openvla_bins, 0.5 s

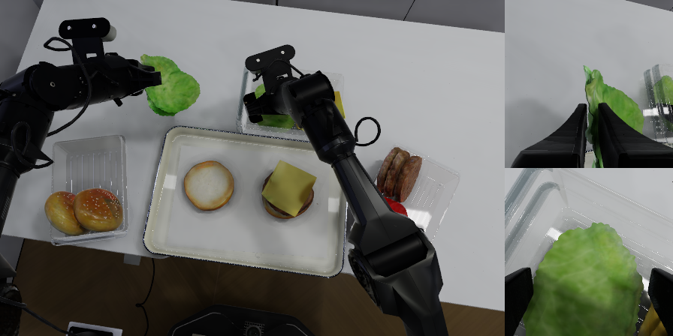R 45 -140 792, -17 -16 97, 94 -34 11, 89. L -182 -161 670, 36 -32 88, 93 7 -35, 9. Camera 755, 0 -31 -95

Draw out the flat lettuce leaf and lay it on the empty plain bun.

127 130 129 125 128 126 242 128 128 128 128 128 128 9
